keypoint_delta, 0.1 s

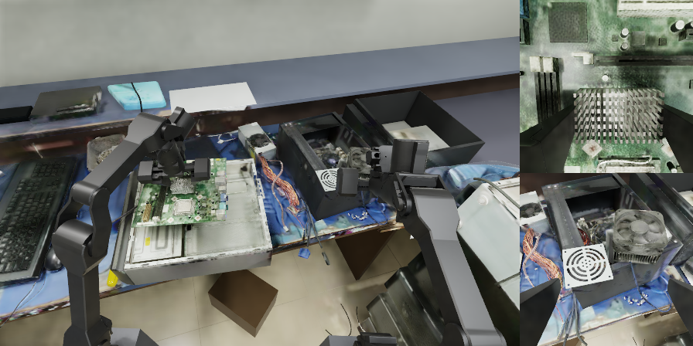R 282 494 449, 2 60 80, 100 -1 -2, 86. L -206 608 512, 2 98 20, 100 -4 7, 58. Camera 786, 3 74 68, 100 -3 0

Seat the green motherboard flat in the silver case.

R500500500495501500504501500 L556498476466498503548498506
